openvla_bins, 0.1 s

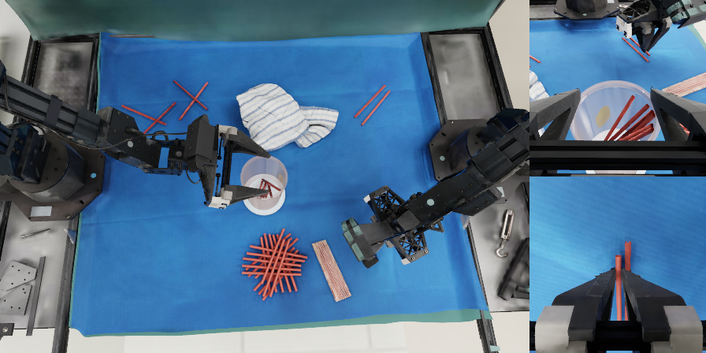R 258 118 776, -1 32 95, -45 -85 28, 3. L -4 -8 678, 96 14 23, -6 95 -32, 67. Camera 795, 1 -32 -95

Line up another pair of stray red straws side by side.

129 128 128 128 127 128 159 128 128 128 128 128 128 254
